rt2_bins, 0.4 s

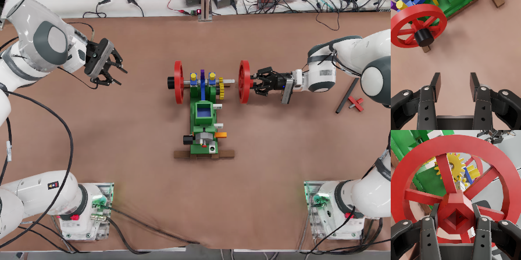R 495 -188 121, 3 100 -3, 44 1 90, 45. L 423 320 300, -1 -42 -91, -86 47 -21, 43. Camera -47 30 1042, 33 2 -94, -1 -100 -3

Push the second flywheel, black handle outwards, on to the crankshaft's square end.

0 128 131 126 127 129 127 241 128 128 128 128 128 128 130
